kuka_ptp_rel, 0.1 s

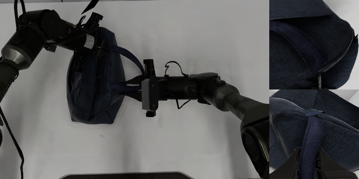R joints 21 113 -57 -81 -53 11, 337 1 134, 16 90 -39, 88 4 46, 16. L joints -19 112 -98 -26 57 -71, 425 53 184, 21 -49 -84, 83 -37 42, 2. Camera 11 -22 940, 37 0 -93, -1 -100 0

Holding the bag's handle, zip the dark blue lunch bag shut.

R: PTP_REL {A1 -0.06, A2 0.00, A3 0.01, A4 0.00, A5 0.00, A6 0.02}
R: GRIP(10.8)
L: PTP_REL {A1 -0.06, A2 0.50, A3 -0.80, A4 0.29, A5 0.24, A6 -0.33}
L: GRIP(0.1)
